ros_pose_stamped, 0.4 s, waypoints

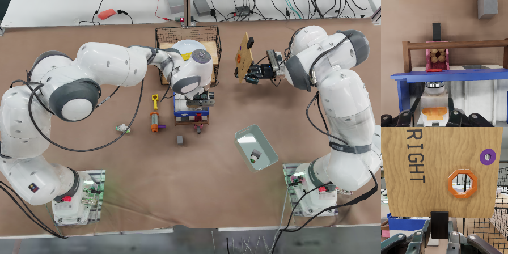R 500 -237 137, -3 100 0, 100 3 0, 26. L 366 -37 81, -1 -1 -100, 1 100 -1, 37. Camera -185 17 1055, 40 -1 -91, -4 -100 -1
right_pose: {position: {x: 0.4996, y: -0.2371, z: 0.1372}, orientation: {x: -0.492, y: -0.506, z: -0.494, w: 0.508}}
right_gripper: {position: 0.0265}
left_pose: {position: {x: 0.3655, y: -0.0368, z: 0.0812}, orientation: {x: -0.006, y: -1.000, z: 0.003, w: 0.003}}
left_gripper: {position: 0.0369}

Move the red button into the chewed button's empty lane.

right_gripper: {position: 0.0000}
left_pose: {position: {x: 0.3601, y: -0.0315, z: 0.0832}, orientation: {x: 0.000, y: -1.000, z: -0.001, w: 0.000}}
left_gripper: {position: 0.0003}
